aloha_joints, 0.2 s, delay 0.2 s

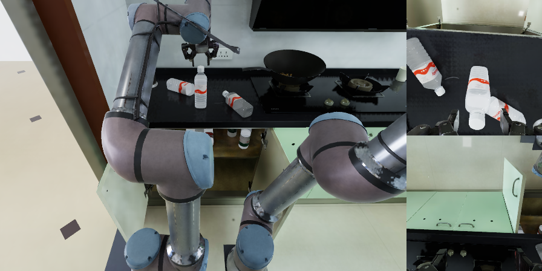R joints -20 -75 0 -11 -61 -109, 146 -548 397, 49 -11 -87, 5 99 -10, 88. L joints -96 -97 -55 -93 91 -9, 583 -10 256, 43 -2 -90, -5 100 -5, 58. Camera -255 -2 583, 75 -2 -66, -2 -100 1
[-1.671, -1.685, -0.958, -1.628, 1.592, -0.150, 0.66, -0.349, -1.303, -0.007, -0.187, -1.061, -1.904, 1.00]

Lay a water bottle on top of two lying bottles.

[-1.671, -1.739, -0.849, -1.699, 1.610, -0.060, 0.66, -0.349, -1.303, -0.007, -0.187, -1.061, -1.904, 1.00]
